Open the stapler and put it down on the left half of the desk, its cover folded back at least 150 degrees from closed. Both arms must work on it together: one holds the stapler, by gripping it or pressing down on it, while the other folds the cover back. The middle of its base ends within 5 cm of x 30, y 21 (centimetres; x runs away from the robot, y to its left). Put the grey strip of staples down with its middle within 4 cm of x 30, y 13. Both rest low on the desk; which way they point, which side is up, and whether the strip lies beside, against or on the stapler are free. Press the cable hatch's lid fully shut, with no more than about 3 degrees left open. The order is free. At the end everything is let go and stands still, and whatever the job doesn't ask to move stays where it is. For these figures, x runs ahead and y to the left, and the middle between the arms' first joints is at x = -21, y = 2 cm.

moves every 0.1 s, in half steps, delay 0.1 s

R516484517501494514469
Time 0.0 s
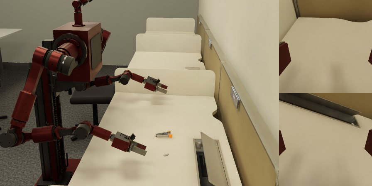C520 R505697582593536489500470404091e361680579 L545695791593536490490498401092e401691807

R532466535501488530468
R549450547501486532491
R558442555501486532500
R533464533500492516500
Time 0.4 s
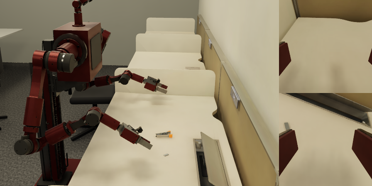C520 R512692588583556496514473405062e380686574 L545695791593536490490498401092e401691807

R515480509
R500496504
R500498502
R500498502
R500496504
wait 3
R507510507502498504500e514500497
R525538526506492516500e550504495
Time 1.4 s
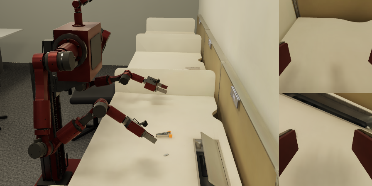C520 R515688592581559498518474405061e395689574 L545695791593536490490498401092e401691807

R545566548509486529500e592504495
R555580565510480539500e626498492
R557576567507476546500e648486489
R552562559501474548500e658470488
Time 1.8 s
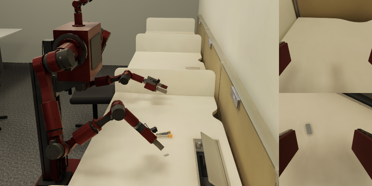C520 R524704603563577511534486407061e415688573 L545695791593536490490498401092e401691807

R542542540497478547500e652458489
R528524519494484541500e628452491
R519508508493486531500e598456492
R514498499496492519500e562470496
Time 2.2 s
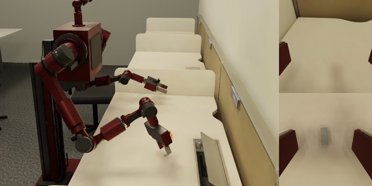C520 R531713610532593517550498413061e443681571 L545695791593536490490498401092e401691807

R508494499499498506500e524486500
hold
hold
hold
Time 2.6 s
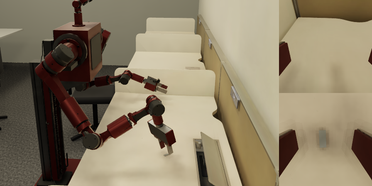C520 R532712610527595516552500415061e449678570 L545695791593536490490498401092e401691807

hold
R500502500500500500467
R502504502500500500467
R502506502500498500490
R502506502
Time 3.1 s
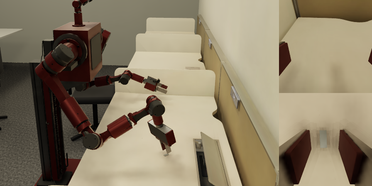C520 R532713610526595516552500415030e449678570 L545695791593536490490498401092e401691807

R502504502
R500504502
R500506502
R502506502
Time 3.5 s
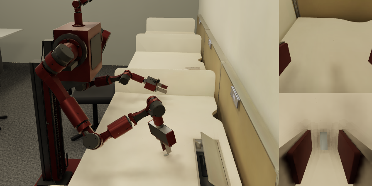C520 R533714611526595517553500415029e449678571 L545695791593536490490498401092e401691807

R502506502498498500500
R502506502
R502504502
R500504502
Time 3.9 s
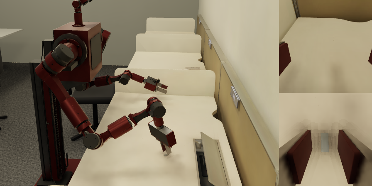C520 R533715611526595516553500415029e449678571 L545695791593536490490498401092e401691807

R502506502
R502506502500498500500
R500506502
R500506502
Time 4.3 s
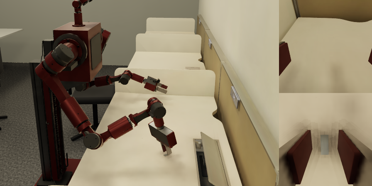C520 R533716612526595516554500416029e449678571 L545695791593536490490498401092e401691807

R502504500
R500506500
R500506500
R500506502
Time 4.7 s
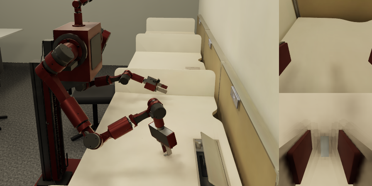C520 R533717612526595516554500416029e449679571 L545695791593536490490498401092e401691807

R500506500
R500506500
R500506500
R500506500
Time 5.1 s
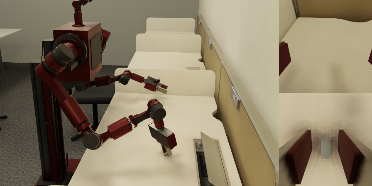C520 R533718612526595517554500416029e449679572 L545695791593536490490498401092e401691807

R500506500
R500506500
R500506500
R500500500
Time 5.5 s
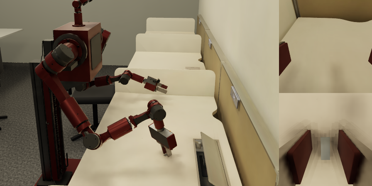C520 R533719612526595517554500416029e448679572 L545695791593536490490498401092e401691807

R500500500
R498502500
R498498498
R498498498
hold
R500500500500500500486
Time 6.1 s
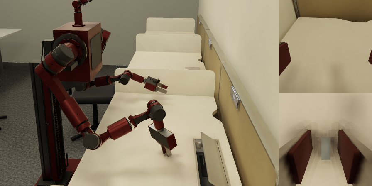C520 R533719612526595516554500416028e448679572 L545695791593536490490498401092e401691807

R500500500500500500486
R500500498500500500495
hold
hold
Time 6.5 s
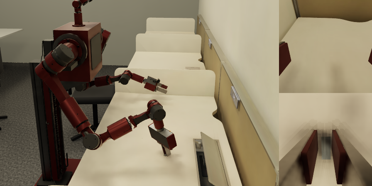C520 R533719612526595517554500416015e448679572 L545695791593536490490498401092e401691807

hold
R500500500500500500485
R500500500500500500485
R500500500500500500493
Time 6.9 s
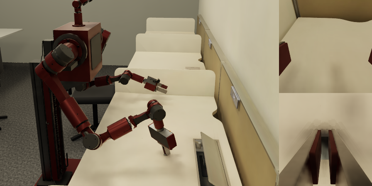C520 R533719612526595517554500416007e448679572 L545695791593536490490498401092e401691807

R500500500500500500493
R500500500500500500493
R500488500
R500476500
R504462516500508500493
R505450532500516500493
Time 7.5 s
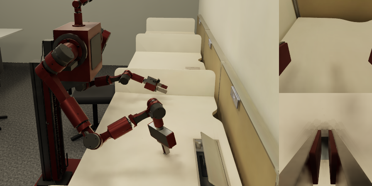C520 R533716613526595516553500415007e450679573 L545695791593536490490498401092e401691807

R508446558500510500493
R509446575
R507466548
R501492512
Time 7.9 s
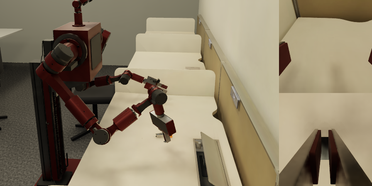C520 R534705624527595515548500412007e457676580 L545695791593536490490498401092e401691807

hold
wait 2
R509500507e505500508
R527502527504504500493e513498529
R546508554508508499493e520498558
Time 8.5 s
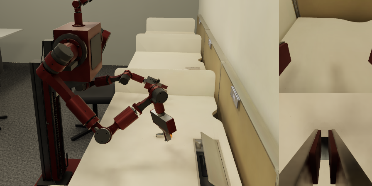C520 R536705626526595515547501412007e459676584 L545695791593536490490498401092e401691807

R558510583508510497493e527494586
R565512608508512499493e531486606
R561518631506510501493e530478624
R551522646504506502493e523470634
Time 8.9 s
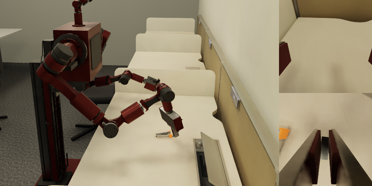C520 R548708645528594517540505408008e464674602 L545695791593536490490498401092e401691807

R532522666e514464641
R511522674500498500493e504456638
R489522674496494502493e495450633
R472518668494488501493e488448624
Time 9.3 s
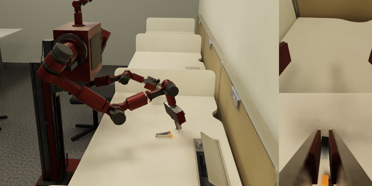C520 R554714679528594517539506408008e467666631 L545695791593536490490498401092e401691807

R461512653492486499493e482450606
R456506629494486499493e480456584
R461504594496488498493e482468562
R475500557498492498493e488480537
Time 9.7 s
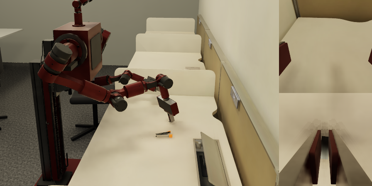C520 R546716709527595515547501412008e464656651 L545695791593536490490498401092e401691807

R490500523e497490514
R498500504
R500498500
hold
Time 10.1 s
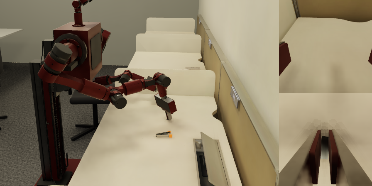C520 R544716714527595515549500413008e462654655 L545695791593536490490498401092e401691807

hold
R500504500
R500506500
R498506500
R498504500
R500504500
R500504500
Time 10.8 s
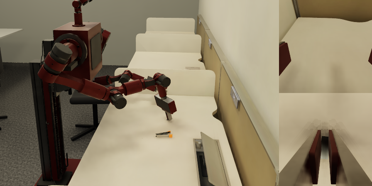C520 R544717714527595516549500413008e462655655 L545695791593536490490498401092e401691807

R500506500
R500504500
R500504500
R500506500
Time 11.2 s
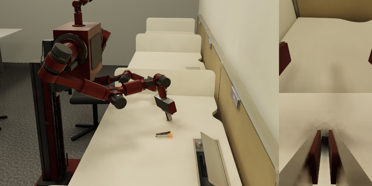C520 R544718714527595516549500413008e462655655 L545695791593536490490498401092e401691807

R500506500
R500500500
R500500500
hold
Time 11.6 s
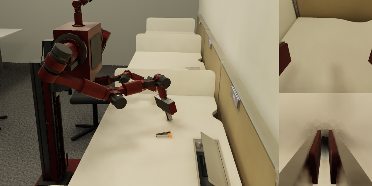C520 R545718714528595516549500413008e462655655 L545695791593536490490498401092e401691807

R500500500
R498498500
R498496498
hold
R500498500500500500519
R500498500500500500519
R500500500500500500505
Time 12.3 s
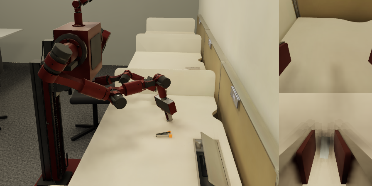C520 R544718714527595516549500413023e462655655 L545695791593536490490498401092e401691807

hold
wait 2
R500486500
R500472500
R500458484501514492540
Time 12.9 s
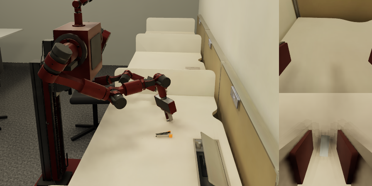C520 R544716714527595516549500413026e461655655 L545695791593536490490498401092e401691807

R501450468504528483540
R503448445504530481540
R501450426504530483525
R501470454503518490506
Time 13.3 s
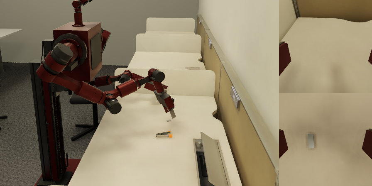C520 R545705705540591512532498405088e455661654 L545695791593536490490498401092e401691807

R501494490
hold
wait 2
R502504484502504500500e495508492
R512510439506512495500e483530474
